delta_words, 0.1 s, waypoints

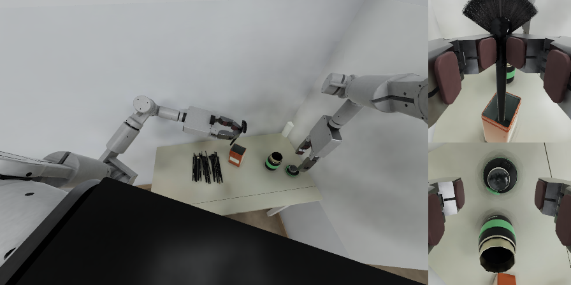R 487 702 397, 0 100 -1, -29 -1 -96, 101. L 129 542 479, 96 27 -8, -8 -1 -100, 17. Base. Head 18 53. Camera 833, -1 80 60, 100 1 0

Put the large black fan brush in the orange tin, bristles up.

R right 1 tipaway 0 L right 19 down 7 near 7 cw 2 tipright 4 close 1 E500499
